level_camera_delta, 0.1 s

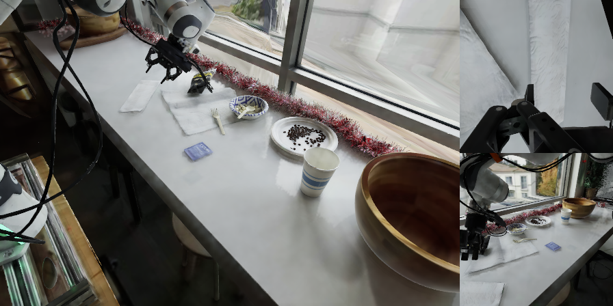R -291 445 952, -65 76 4, -76 -65 3, 63. Camera 536, 1 67 75, 100 -2 0

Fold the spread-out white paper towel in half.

R498428487497499474524
